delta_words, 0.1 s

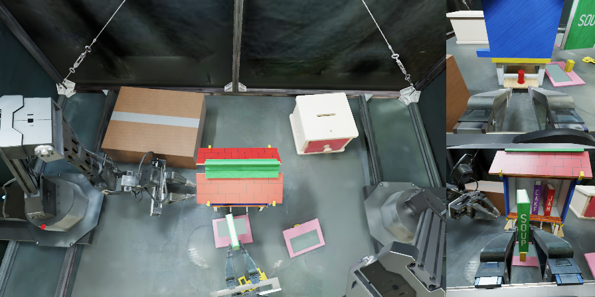R 21 679 58, -21 1 98, 98 -5 21, 16. L -100 748 216, 96 29 0, 0 -2 -100, 22. Camera 792, -1 91 42, 100 1 0

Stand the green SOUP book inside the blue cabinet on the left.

R left 7 up 10 tipleft 2 close 16 L right 0 tipaway 0 open 1
